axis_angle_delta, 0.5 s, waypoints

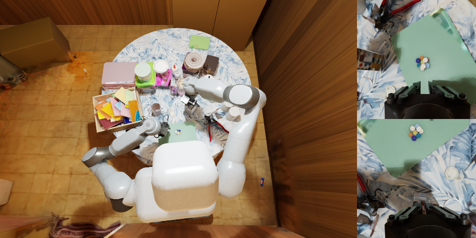R 503 -135 149, -1 0 -100, 59 81 0, 8. L 356 15 134, 15 -32 -93, -87 40 -28, 18. Camera 19 -28 1360, 32 -2 -95, -10 -99 -1

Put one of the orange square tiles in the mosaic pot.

right position: 3.1 -1.7 -0.8; rotation: -0.01 -0.01 1.00 31.9; gripper: 0.3
left position: -1.1 -5.9 -3.1; rotation: 0.62 0.14 -0.77 33.8; gripper: 1.8
